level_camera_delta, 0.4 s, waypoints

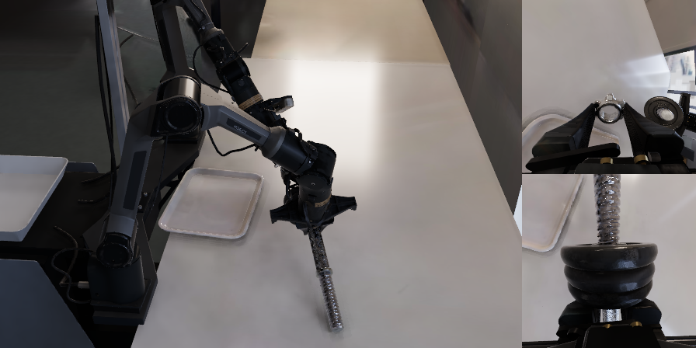R 101 760 1010, 3 90 44, 99 -10 13, 22. L 48 738 1243, 50 76 -41, 35 -61 -71, 46. Camera 841, 0 53 85, 100 0 0

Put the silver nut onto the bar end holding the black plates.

R500492505503499499478 L500470485486533477484
